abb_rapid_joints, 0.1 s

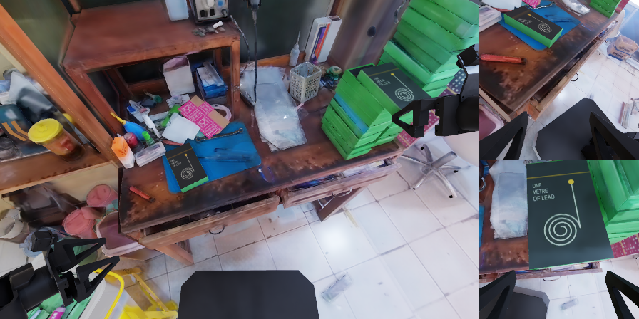R joints -25 71 41 -118 -71 -29 42, 530 -346 250, 66 13 -74, 18 -98 -1, 99. L joints -39 -72 -24 102 53 -17 20, 293 320 83, 58 -64 -50, -58 -76 30, 68. Torso joints 20. Base. Camera 218 27 581, 53 1 -85, 0 -100 -1
T_ROB_R: MoveAbsJ [-25.1,71.5,41.4,-118.4,-71.1,-29.1,42.0], vmax, fine, tool0;
T_ROB_R: g_MoveTo 99.3;
T_ROB_L: MoveAbsJ [-38.5,-72.2,-24.0,102.1,52.8,-16.7,20.1], vmax, fine, tool0;
T_ROB_L: g_MoveTo 68.0;
Set_torso [20.0];
Set_base [0.0,0.0,0.0];

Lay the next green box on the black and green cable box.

T_ROB_R: MoveAbsJ [-26.3,70.1,41.7,-115.5,-70.3,-28.1,42.8], vmax, fine, tool0;
T_ROB_R: g_MoveTo 99.7;
T_ROB_L: g_MoveTo 69.6;
